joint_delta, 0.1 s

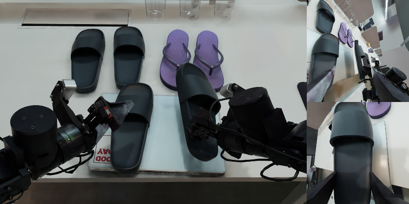R joints 41 60 33 -15 3 54, 237 -99 116, 56 46 -69, -5 -81 -59, 71. L joints -47 48 20 14 -4 -61, 232 77 186, 71 -66 -26, -15 -50 85, 88. Camera -119 12 674, 62 -1 -79, 0 -100 1

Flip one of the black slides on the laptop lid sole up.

R437457471581395527459 L478581517609550418500
